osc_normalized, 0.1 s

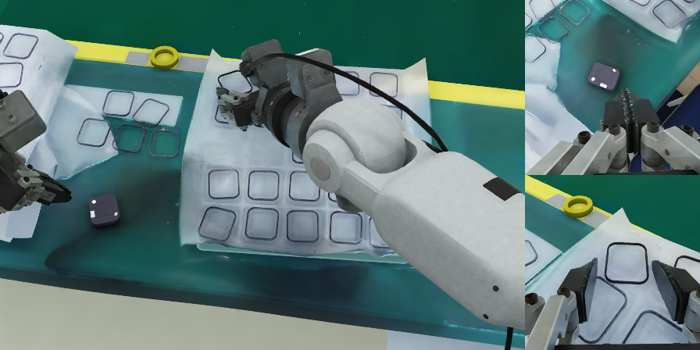R 863 -35 9, 82 23 -52, 27 -96 0, 49. L 672 183 84, 25 -49 -84, -89 -45 0, 0. Camera 105 85 797, 61 -12 -78, -20 -98 0

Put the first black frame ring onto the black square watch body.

[0.000, 0.003, 0.000, 0.004, 0.007, -0.001, 0.45, 0.000, 0.000, 0.000, 0.000, 0.000, 0.000, 1.00]
